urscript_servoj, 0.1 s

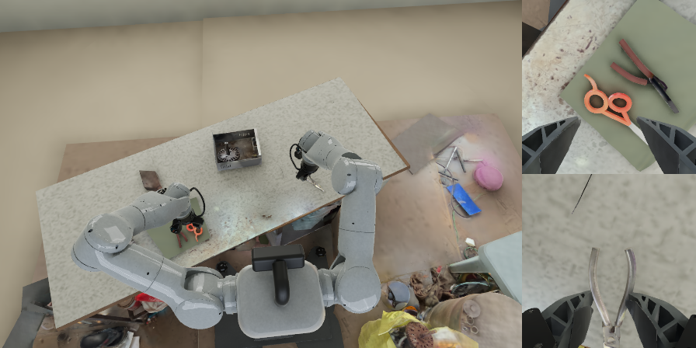R joints -155 80 104 -71 121 40 26, 499 -195 63, 0 0 -100, 63 -77 -1, 36. L joints 123 43 -92 -117 59 -43 -7, 318 308 80, 0 0 -100, 42 91 0, 60. Camera -97 45 1282, 46 -3 -89, -8 -100 -1
servoj([-2.7047, 1.3943, 1.8138, -1.2341, 2.1193, 0.7053, 0.4625]) # right
rq_move(138) # right
servoj([2.1411, 0.7478, -1.5989, -2.0371, 1.0320, -0.7550, -0.1139]) # left
rq_move(62) # left

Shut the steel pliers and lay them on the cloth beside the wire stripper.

servoj([-2.7023, 1.4060, 1.8011, -1.2326, 2.1229, 0.7023, 0.4710]) # right
rq_move(255) # right
rq_move(60) # left
